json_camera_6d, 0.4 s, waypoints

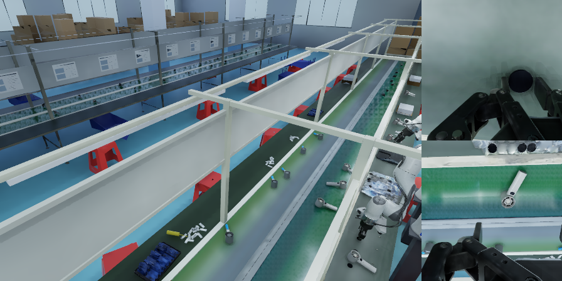R 1542 16 2113, -36 64 68, -64 36 -68, 88. L 1025 662 1722, -4 86 52, -55 41 -73, 36. Camera 1449, 0 -87 -49
{"right": {"position": [1.542, 0.016, 2.113], "rotation": [0.680, 0.677, -0.282, -0.640, 0.359, -0.680], "gripper": 0.088}, "left": {"position": [1.025, 0.662, 1.722], "rotation": [0.836, 0.309, -0.453, -0.547, 0.414, -0.728], "gripper": 0.036}}

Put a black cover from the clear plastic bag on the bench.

{"right": {"position": [1.542, 0.016, 2.113], "rotation": [0.680, 0.677, -0.282, -0.639, 0.359, -0.680], "gripper": 0.088}, "left": {"position": [1.030, 0.643, 1.716], "rotation": [0.835, 0.310, -0.456, -0.550, 0.413, -0.726], "gripper": 0.042}}
